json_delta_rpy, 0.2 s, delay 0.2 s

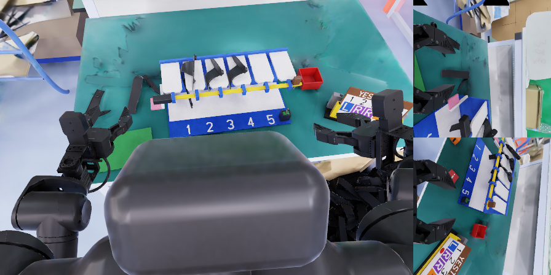R 389 -350 141, 72 27 -64, 36 -93 1, 72. L 493 242 113, 93 -10 -36, -11 -99 -1, 75. Camera 5 4 775, 50 -4 -87, -7 -100 0

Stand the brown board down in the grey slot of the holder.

{"right": {"position": {"x": 17.3, "y": -7.9, "z": 5.4}, "rotation": {"roll": -2.6, "pitch": 4.7, "yaw": 5.9}, "grip": 0.26}, "left": {"position": {"x": 0.8, "y": 0.0, "z": -13.0}, "rotation": {"roll": 0.1, "pitch": 7.9, "yaw": 2.8}, "grip": 0.65}}
